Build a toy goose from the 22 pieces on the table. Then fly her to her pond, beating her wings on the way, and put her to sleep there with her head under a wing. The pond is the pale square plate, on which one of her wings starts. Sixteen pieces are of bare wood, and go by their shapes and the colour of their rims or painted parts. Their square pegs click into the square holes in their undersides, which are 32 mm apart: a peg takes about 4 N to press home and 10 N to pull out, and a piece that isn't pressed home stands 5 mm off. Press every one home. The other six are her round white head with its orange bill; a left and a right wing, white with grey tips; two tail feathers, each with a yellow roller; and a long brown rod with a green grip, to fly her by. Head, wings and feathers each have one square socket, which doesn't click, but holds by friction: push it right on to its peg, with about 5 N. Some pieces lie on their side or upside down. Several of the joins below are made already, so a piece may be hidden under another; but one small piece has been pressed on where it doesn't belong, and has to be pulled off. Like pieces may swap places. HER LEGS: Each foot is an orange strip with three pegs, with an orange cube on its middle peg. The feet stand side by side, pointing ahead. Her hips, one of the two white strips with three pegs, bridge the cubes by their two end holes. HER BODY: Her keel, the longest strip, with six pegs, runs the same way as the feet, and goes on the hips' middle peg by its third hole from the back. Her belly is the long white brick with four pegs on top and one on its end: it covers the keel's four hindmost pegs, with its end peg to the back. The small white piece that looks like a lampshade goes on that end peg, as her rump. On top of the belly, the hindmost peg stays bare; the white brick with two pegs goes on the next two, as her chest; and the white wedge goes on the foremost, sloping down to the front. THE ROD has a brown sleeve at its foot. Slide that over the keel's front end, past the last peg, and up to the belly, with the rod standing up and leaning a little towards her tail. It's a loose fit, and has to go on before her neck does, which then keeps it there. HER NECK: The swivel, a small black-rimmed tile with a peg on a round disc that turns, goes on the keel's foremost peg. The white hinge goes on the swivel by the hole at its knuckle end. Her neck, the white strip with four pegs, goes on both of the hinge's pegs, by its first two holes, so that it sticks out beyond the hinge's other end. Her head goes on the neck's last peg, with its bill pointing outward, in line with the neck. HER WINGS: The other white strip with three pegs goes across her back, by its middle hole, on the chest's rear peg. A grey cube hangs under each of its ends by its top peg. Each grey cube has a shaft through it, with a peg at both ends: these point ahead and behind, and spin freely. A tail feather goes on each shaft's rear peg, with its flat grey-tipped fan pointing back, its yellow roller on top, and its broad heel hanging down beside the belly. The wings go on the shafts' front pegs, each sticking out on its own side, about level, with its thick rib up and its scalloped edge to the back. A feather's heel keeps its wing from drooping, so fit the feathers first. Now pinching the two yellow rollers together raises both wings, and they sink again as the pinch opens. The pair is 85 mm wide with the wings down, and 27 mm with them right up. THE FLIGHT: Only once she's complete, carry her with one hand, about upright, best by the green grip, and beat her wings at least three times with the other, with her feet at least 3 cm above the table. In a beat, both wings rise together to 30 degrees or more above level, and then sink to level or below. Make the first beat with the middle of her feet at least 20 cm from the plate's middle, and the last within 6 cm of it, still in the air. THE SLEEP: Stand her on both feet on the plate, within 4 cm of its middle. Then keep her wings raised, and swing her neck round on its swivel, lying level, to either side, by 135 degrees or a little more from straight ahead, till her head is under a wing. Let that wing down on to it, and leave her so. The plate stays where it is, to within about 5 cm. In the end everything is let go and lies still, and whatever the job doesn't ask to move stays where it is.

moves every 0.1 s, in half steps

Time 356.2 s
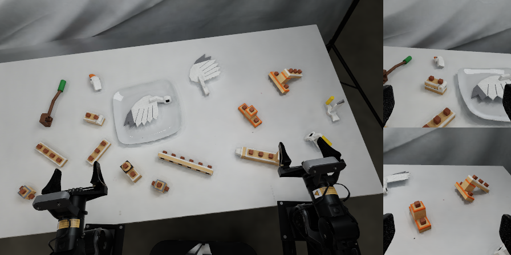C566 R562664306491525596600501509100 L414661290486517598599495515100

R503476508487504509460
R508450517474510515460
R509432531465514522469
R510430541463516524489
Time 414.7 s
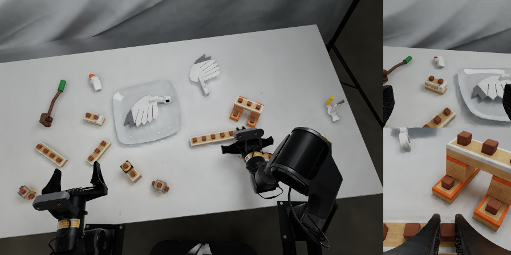C566 R528700331488549586599499514013 L414661290486517598599496515093

R502498498 L523484507486518521460
R502498498500500500517 L533480510479526530470
R500500498500500500517 L537482510476530532489
R503470494500500500513 L535486512476530534500
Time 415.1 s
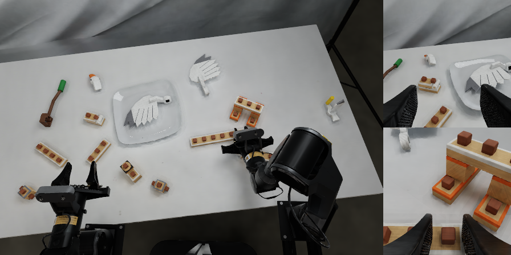C566 R528699331488549586599499514028 L419657291496525597599510502057

R503440488 L533486512476528534500
R503444490 L521490508483520524500
R505458494493508509527 L521490508485520525500
R506470499486514521527 L525490511483522528500
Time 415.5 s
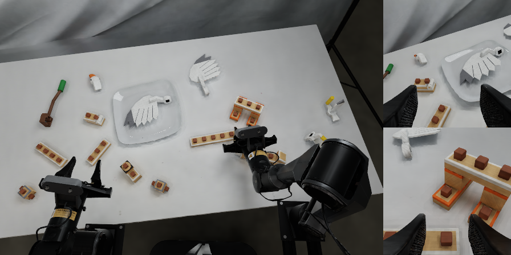C566 R529692329488551585599502513047 L423655293503534594596525488057

R501476508480518532515 L531488513482528532500
R498482518480520536500 L533486516482530536500
R495486526480522538500 L533492516482530536500
R495486528482524540500 L533496516482528536500
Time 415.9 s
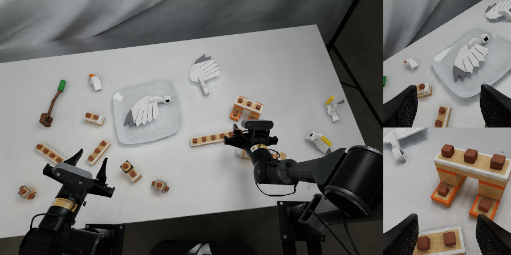C566 R530691331489560579598519499054 L428653296511544589586540470057

R497480528481524542500 L533504514482528536500
R499476530483524542500 L531508513482528536500
R501472530483522542500 L529512511482528534500
R501470530486520541500 L529516511482528534500
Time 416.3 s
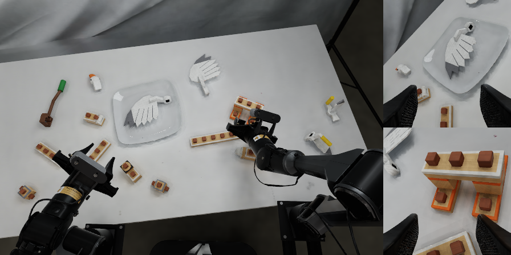C566 R531690335486567573590539481054 L433653298515554583571553453057

R503464530486520541500 L531520507480528536500
R507460531486522541500 L534524506480528534500
R511456531486522541500 L530528503482528534500
R513454530486522539500 L526530503482528534500
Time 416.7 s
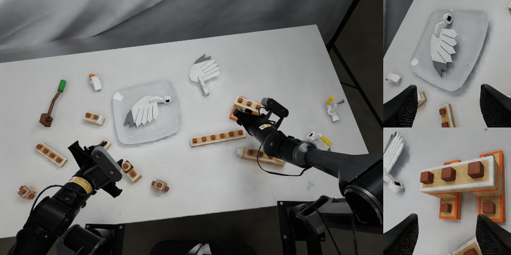C566 R534686340481571568576555464054 L439657299517565574552558437057

R517450528486522539500 L526532501482528536500
R521446526486522539500 L524534499482528538500
R530440523486524539500 L523536496482528538500
R534438522486526537500 L519538496484528537500
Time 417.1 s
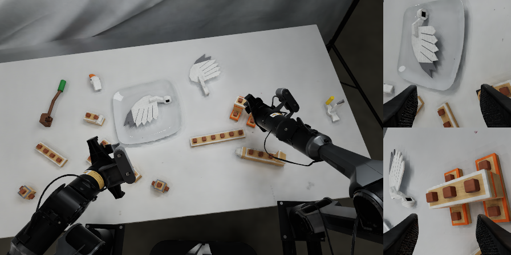C566 R539680343475573563557564449054 L443663299514575565529559425057

R538436516486526537500 L517540494484528537500
R543436511484528535500 L515540492484528537500
R550438503484526533500 L513542489484528538500
R555438498482528532500 L511542487484528538500
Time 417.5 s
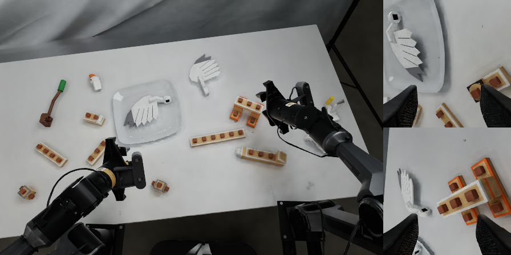C566 R547673345471575560534566433054 L447670298508583556505556417057

R558442488481526528500 L508542485484528538500
R558444480481528528500 L504540484484528538500
R558452470479528526500 L502538484484528538500
R558458464477528524500 L502538484484530538500
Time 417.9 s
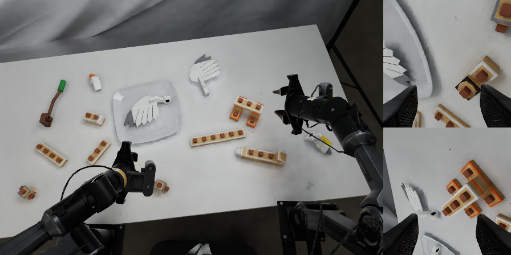C566 R557667342468578554511560421054 L448677296499588547481546414057

R555466458476528522500 L500538484486530539500
R551472451474528519500 L498538484486530541500
R544486444470528519500 L494534483486530541500
R539496440468526519500 L492532483486530541500
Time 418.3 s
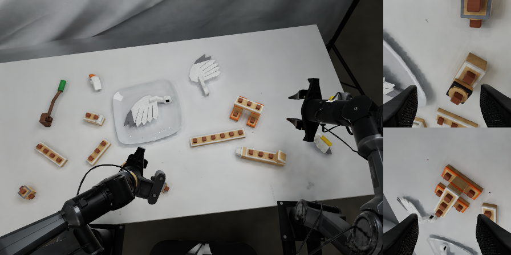C566 R566666334467583545491545411054 L449684293489590541458533416057

R525516434466524518500 L492530483488530541500
R515530431464520518500 L492528485488530539500
R501546434466512514500 L491522487490526537500
R489558434466506513500 L491518489492524533500
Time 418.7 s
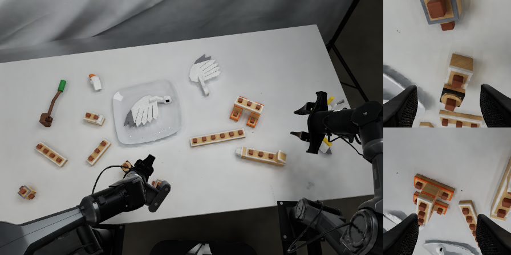C566 R568672324463587533478526406054 L449688290479590538440519422057

R485562438468502513500 L491514491493520531500
R482560440471500511500 L489514493493518527500
R482552444473500511500 L489512493493516525500
R483542452477500510500 L488510495495516524500
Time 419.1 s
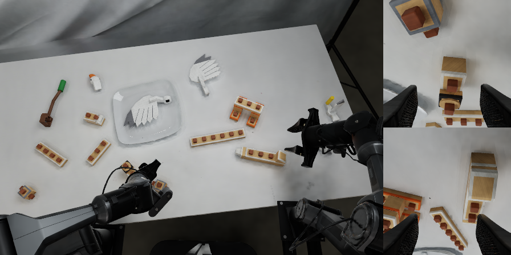C566 R565682315457588519476509403054 L449691289472588537431508428057

R486534458481500508500 L488510495496514522500
R491524469485500506500 L488506497496510518500
R490520477489500505500 L488504497499506514500
R490518483494498503500 L488502499499502510500
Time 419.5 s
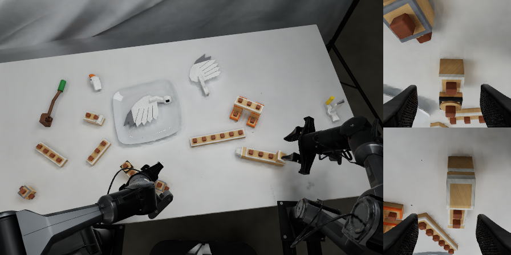C566 R563687310455588512476500403054 L449692289469587538427504432057

R489518487494498503500 L488500499499502508500
R491516493 L488500499499500508500
R492514497 L488500497499500508500
R492514497500500500500 L490500497499500506500
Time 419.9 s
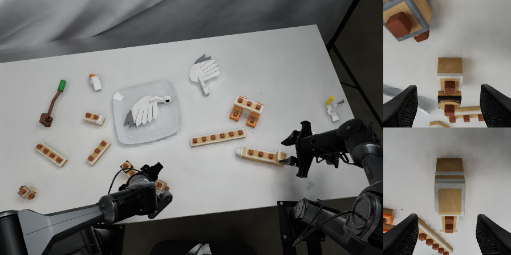C566 R562689308453588509476497403054 L448692289467587538427502432057

R492514497500500502500 L492500497
R494510499 L496500500
R496504502
hold
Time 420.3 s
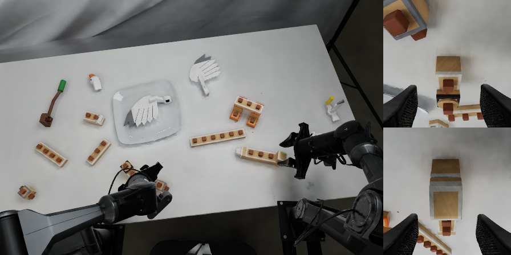C566 R561691307453588508476496403054 L448692289467586538427502432057

hold
hold
R489518505 L493520507
R481534508502498500500 L486538517
R483530506 L492534515
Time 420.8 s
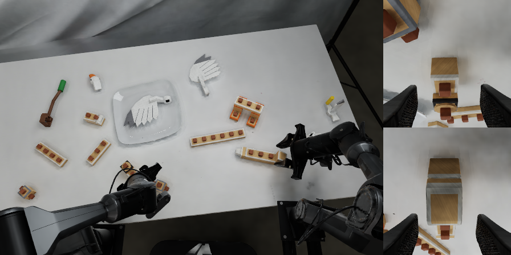C566 R559694308452588508477496403054 L446695290465586538426499433057

R485530508 L496532518
R483528508 L498532518503498494500
R483530506502500500500 L494534517
R489520507 L499526512
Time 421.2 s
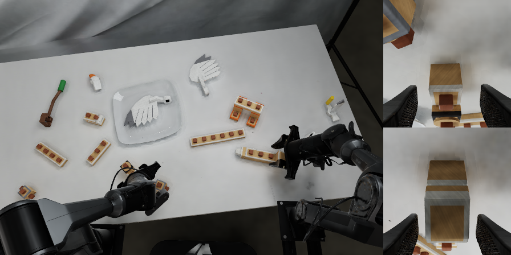C566 R556699309452588508477497403054 L444700292464585538426499433057

R491518505 L501522510
R492516503 L501520508
R492518501 L499520508
R494516501 L499520508
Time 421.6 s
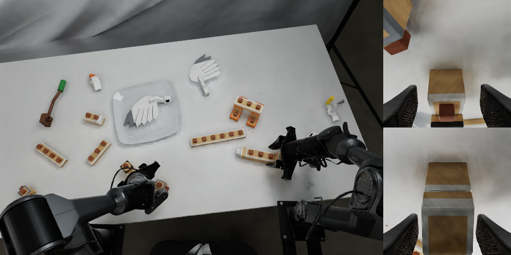C566 R555701309452587509477497403054 L443703293465585538426499433057

R494516501 L499520508
R494516501 L499520506
R496514502 L502516504
R498508502 L504510502
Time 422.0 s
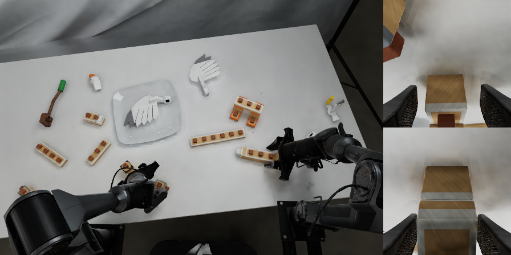C566 R554704309452588509477497403054 L442705294465585539426500433057

L504506502
L504504502
L504504500
R500500500500500500460 L504504500498498496460
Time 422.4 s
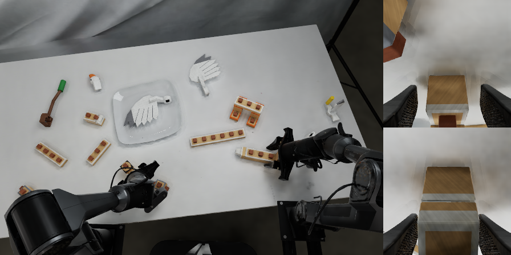C566 R554704309452588509477497403048 L443706294465586538426500433050

R500500500500500500460 L504504500498498496460
R500500498500500500460 L504502500500500498460
R500500498500500500469 L502500498500500498470
R500500498500500500469 L502500498500500498470
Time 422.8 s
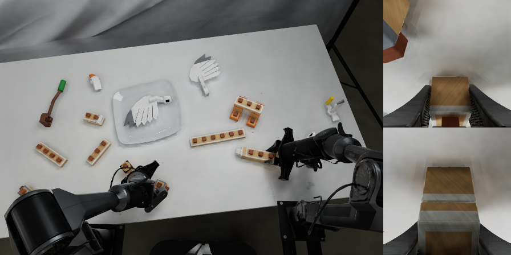C566 R554704309452588509477497403031 L443706294466586538426501432031

R500500500500500500469 L502500500500500500470
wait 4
R500480502
R502462504
R491442523504496500490
R482430540508488499490
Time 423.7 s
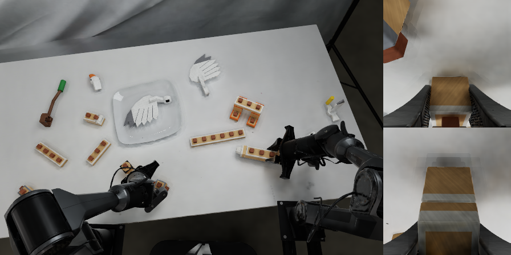C566 R554700311453588509478498403031 L443706294466586538426501432031

R468432559510484499490
R459440564512482499490
R462452558510484501490
R454460553508484501490
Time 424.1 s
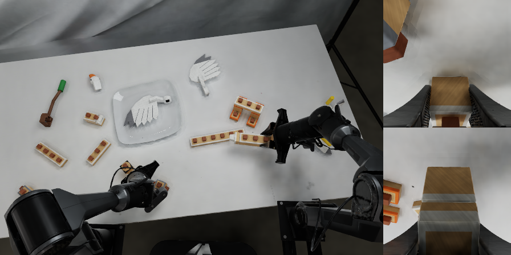C566 R547691321453588511487505401031 L443706294466586538426501432031

R444462552506482501490
R445466546506482501490
R435472539502482502490
R426480532500480502490
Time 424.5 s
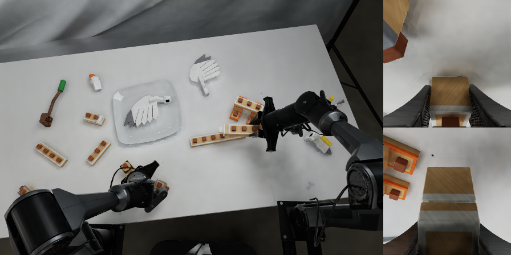C566 R538687328452587508497508400031 L443706294466586538426501432031

R429484525498482502490
R426494516494482499490
R423504508490480499490
R427506502490482499490
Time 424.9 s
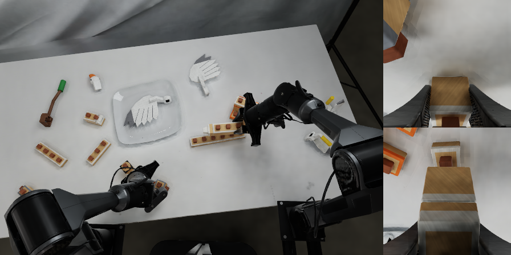C566 R525689330452587500508504400031 L443706294466586538426501432031

R432510499490484497490
R438510497492488497490
R444510496494490497490
R454506497496492500490
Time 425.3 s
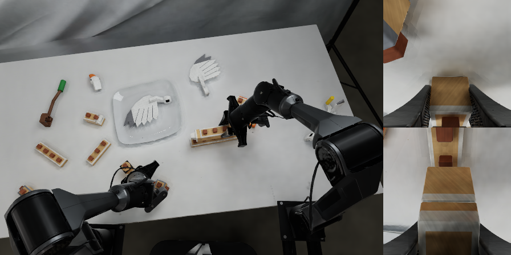C566 R515692329453588492515498401031 L443706294466586538426501432031

R468500501
R473500505
R475500507
R477498510
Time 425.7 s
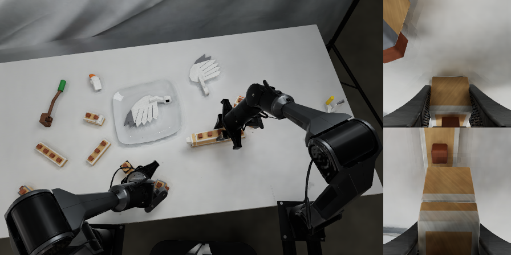C566 R512694327455588488518496402031 L443706294466586538426501432031

R477498510
R477496512
R475496511
R475496511
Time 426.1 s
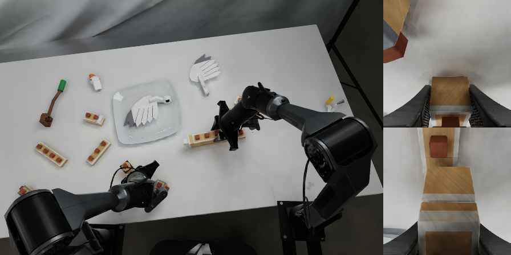C566 R509696327455588488518496402031 L443706294466586538426501432031

R481494512
R487490513
R491488513
R491488513
R491488513
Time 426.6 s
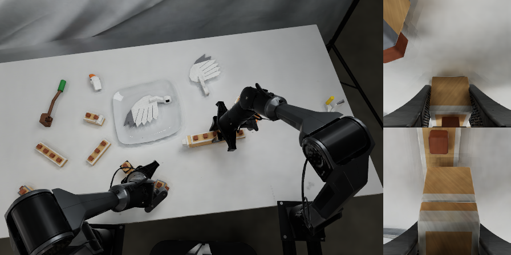C566 R508696327455588489518496402031 L443706294466586538426501432031

R491488513
R493490511
R495494508
R498496504
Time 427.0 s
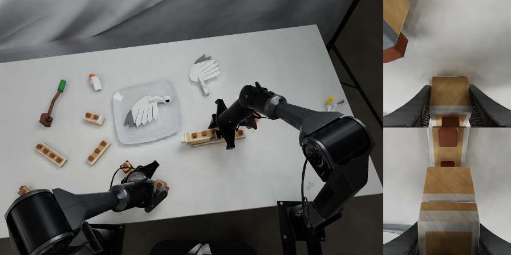C566 R507695328454588490517498401031 L443706294466586538426501432031

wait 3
R502504498
R504510498
R504512498
R504512496
